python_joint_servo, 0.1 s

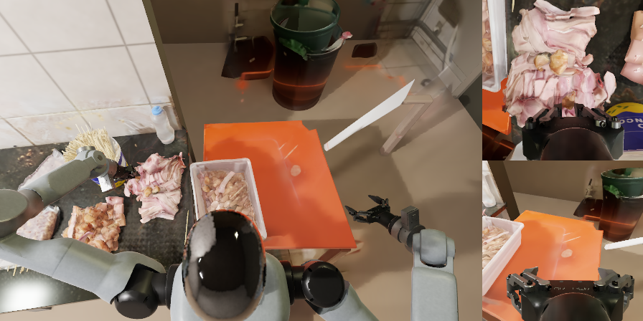R joints -143 47 111 121 55 -32 -50, 298 -459 237, 74 33 -59, 38 -92 -3, 102. L joints 95 35 -23 -100 27 -31 10, 483 411 121, 32 -19 -93, -26 93 -27, 21. Camera -91 -23 1201, 51 -1 -86, -3 -100 0
right.servo_j([-2.498, 0.825, 1.929, 2.109, 0.954, -0.562, -0.867])
right.gripper.move(0.102)
left.servo_j([1.655, 0.606, -0.405, -1.747, 0.469, -0.535, 0.177])
left.gripper.move(0.021)

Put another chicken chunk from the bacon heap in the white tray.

left.servo_j([1.576, 0.675, -0.345, -1.759, 0.425, -0.572, 0.147])
left.gripper.move(0.018)
